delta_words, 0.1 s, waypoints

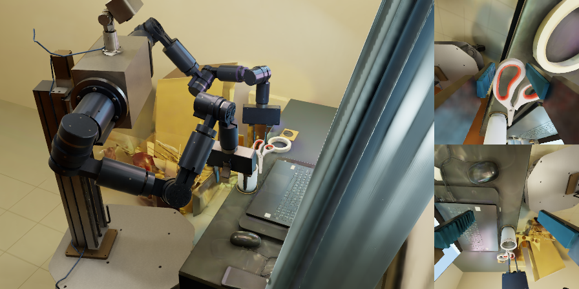R 46 931 1135, 5 99 16, -93 -1 37, 92. L 188 1082 1615, -2 99 -17, 100 0 -9, 44. Camera 1131, 0 56 83, 100 0 0

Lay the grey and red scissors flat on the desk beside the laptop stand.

R right 1 up 2 away 2 tipaway 0 L down 3 tipaway 0 close 14
